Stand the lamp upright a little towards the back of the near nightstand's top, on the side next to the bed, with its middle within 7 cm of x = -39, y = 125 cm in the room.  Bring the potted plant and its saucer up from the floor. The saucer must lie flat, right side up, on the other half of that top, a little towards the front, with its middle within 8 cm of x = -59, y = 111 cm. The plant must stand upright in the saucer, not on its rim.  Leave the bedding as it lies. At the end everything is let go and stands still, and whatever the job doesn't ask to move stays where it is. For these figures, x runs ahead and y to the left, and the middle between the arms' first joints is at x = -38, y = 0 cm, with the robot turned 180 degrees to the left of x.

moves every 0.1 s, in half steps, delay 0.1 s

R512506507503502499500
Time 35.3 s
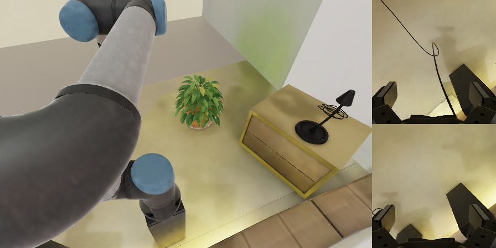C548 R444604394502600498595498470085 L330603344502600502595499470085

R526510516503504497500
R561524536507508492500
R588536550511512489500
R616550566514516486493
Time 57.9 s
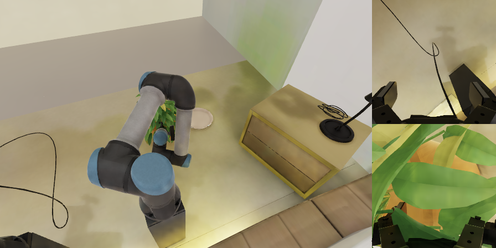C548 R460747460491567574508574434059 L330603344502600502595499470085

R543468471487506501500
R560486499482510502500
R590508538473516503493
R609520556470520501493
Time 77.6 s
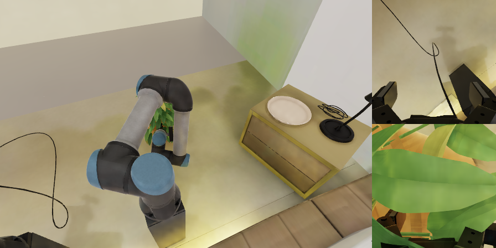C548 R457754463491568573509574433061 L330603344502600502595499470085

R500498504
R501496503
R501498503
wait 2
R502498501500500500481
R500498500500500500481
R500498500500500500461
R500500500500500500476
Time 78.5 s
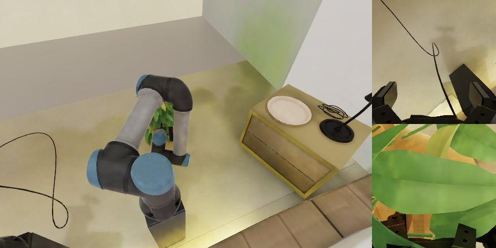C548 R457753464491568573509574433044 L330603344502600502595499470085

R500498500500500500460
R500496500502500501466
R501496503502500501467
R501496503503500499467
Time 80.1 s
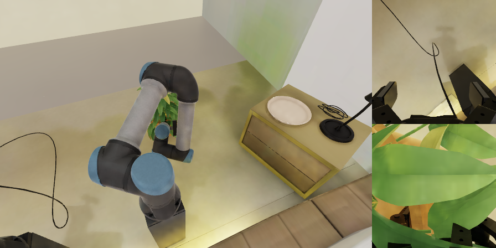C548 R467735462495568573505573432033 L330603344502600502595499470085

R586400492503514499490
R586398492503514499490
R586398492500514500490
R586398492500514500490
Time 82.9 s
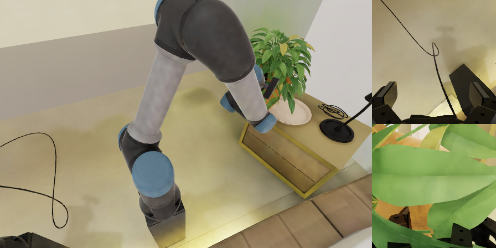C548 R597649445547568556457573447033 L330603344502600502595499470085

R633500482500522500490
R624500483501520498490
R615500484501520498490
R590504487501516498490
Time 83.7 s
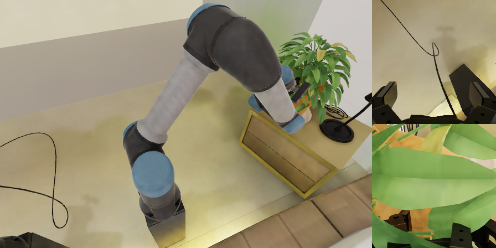C548 R631652440557568545447573457033 L330603344502600502595499470085

R507536498
R506532500
R506528500
R506520502
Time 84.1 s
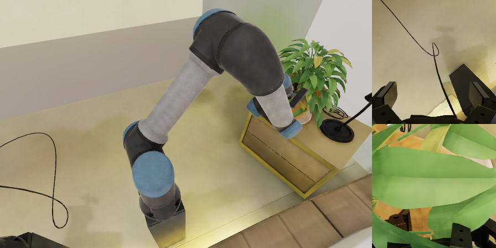C548 R631659440557569545447573457033 L330603344502600502595499470085

R504516501
R504504501
R504502500
hold
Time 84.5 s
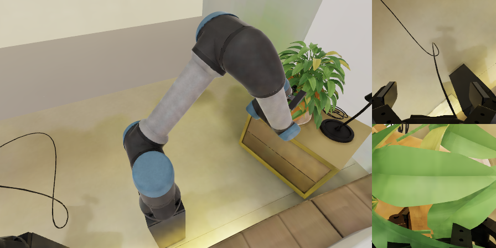C548 R632662440558568545447573457033 L330603344502600502595499470085

hold
R503500499
R501500498
R499498497500502500527
R499498497500502500527
R489486489500502500527
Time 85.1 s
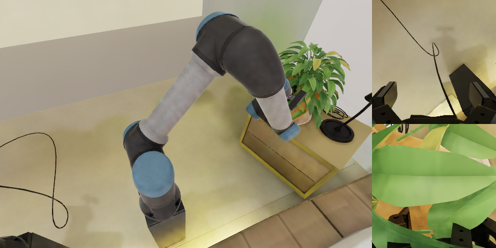C548 R632662440558568545447573457036 L330603344502600502595499470085

R477474483500500500520
R454450463500500500507
R439436451497498501500
R428422441487492495500
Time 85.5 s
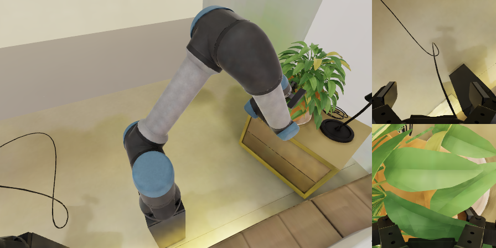C548 R628657437559567546448574458060 L330603344502600502595499470085

R428420443478484490500
R433426447468474482500
R441434452465470480500
R450444457459468478500
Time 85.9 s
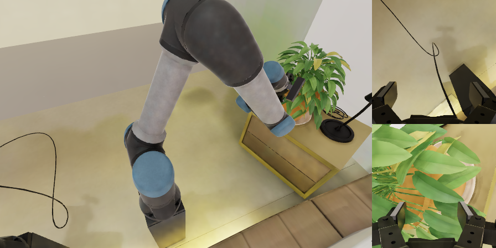C548 R615639426560568543461572443059 L330603344502600502595499470085

R455450461459470478500
R458454465459468478500
R455454466459468478500
R458460469463470479500
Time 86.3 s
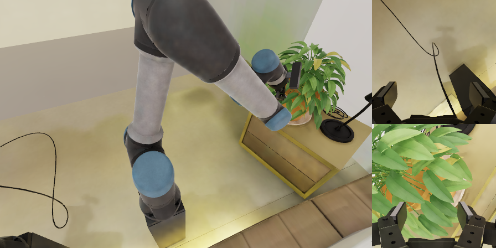C548 R608628420563568539485559420059 L330603344502600502595499470085

R461466472468474483500
R472482483478482490500
R479490488483488494500
R488504493492496499500
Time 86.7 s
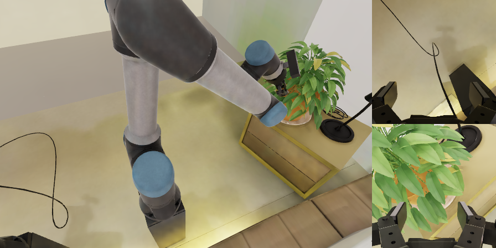C548 R602620416565567536504544410059 L330603344502600502595499470085

R491508496
R492514499
R492514499
R492512499
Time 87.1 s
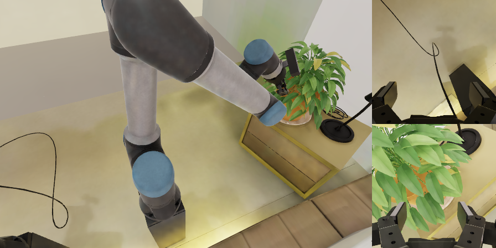C548 R602619415565567535505543410059 L330603344502600502595499470085

R494512500
R496508499
R498506499
R498504499
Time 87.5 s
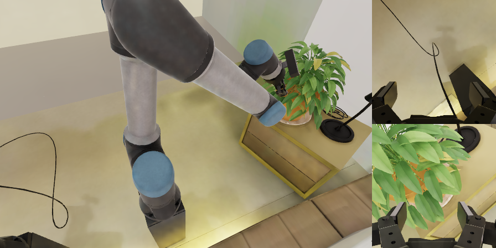C548 R601620415565568535505542409059 L330603344502600502595499470085

hold
hold
hold
hold
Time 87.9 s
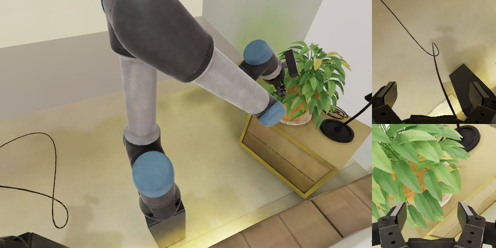C548 R601621415564568535505542409059 L330603344502600502595499470085

hold
hold
hold
hold
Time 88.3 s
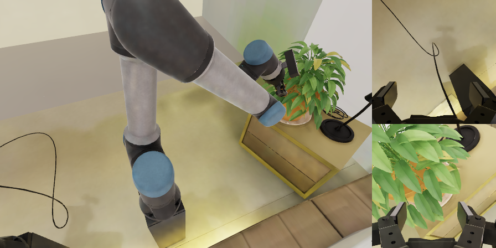C548 R601621415564568535505542409059 L330603344502600502595499470085

hold
hold
hold
hold
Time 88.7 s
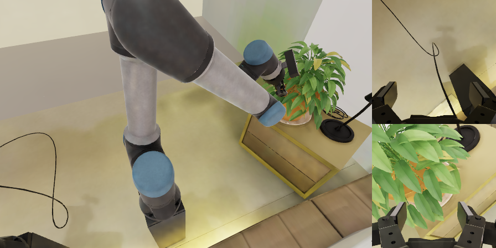C548 R601621415564568535505542409059 L330603344502600502595499470085

done
